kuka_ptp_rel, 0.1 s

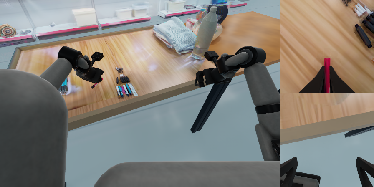R joints -11 28 5 -119 53 89 19, 553 -246 74, 50 9 -86, 18 -98 1, 89. L joints -26 40 -15 -96 31 64 -19, 616 270 37, 49 -21 -85, -40 -92 0, 7. Torso joints 486. Base. Camera 64 61 504, 70 0 -72, 0 -100 0

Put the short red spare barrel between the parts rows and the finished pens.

L: PTP_REL {A1 -0.58, A2 -0.53, A3 0.00, A4 2.31, A5 -0.74, A6 -0.70, A7 -0.72}
L: GRIP(5.4)
